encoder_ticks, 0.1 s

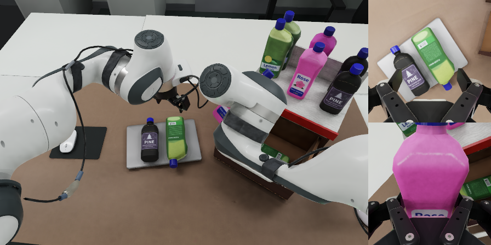R joints 19 -5 17 -111 -43 118 108, 562 -147 323, 58 -33 -74, -71 -66 -26, 73. L joints -10 7 -25 -103 8 123 -12, 577 96 239, 23 -7 -97, -39 -92 -3, 88. Camera -4 -7 924, 60 6 -80, 8 -100 -1
2260,1988,2238,780,1561,3396,3273,73,1938,2122,1759,877,2140,3451,1915,88

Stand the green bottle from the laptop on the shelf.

2242,1908,2222,684,1472,3440,3239,51,1915,2158,1771,859,2231,3466,1784,88
